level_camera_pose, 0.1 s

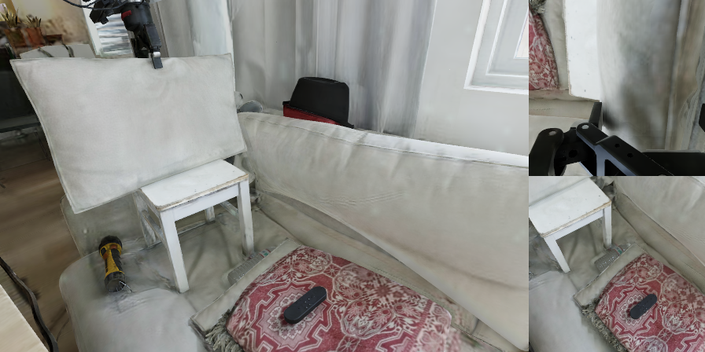R -314 97 860, 14 97 -20, -62 24 75, 88. Camera 668, -4 46 89, 100 8 0
R421524465514597480438524575088

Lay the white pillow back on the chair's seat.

R420523464513597480439524575088
